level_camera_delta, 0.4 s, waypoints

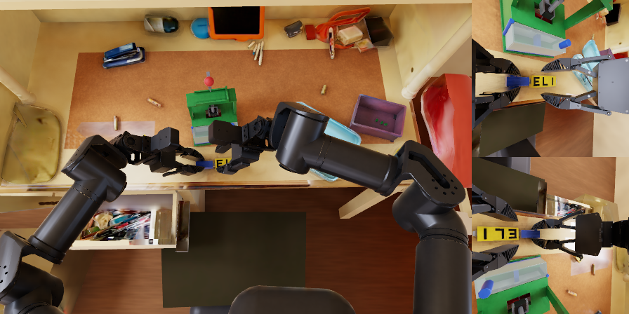R -40 924 313, -53 85 -3, -6 0 100, 46. L -105 954 311, 72 69 4, 5 0 -100, 20. Camera 974, 0 94 33, 100 0 0

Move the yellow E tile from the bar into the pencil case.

R493522502500500500499 L500500500500500500480
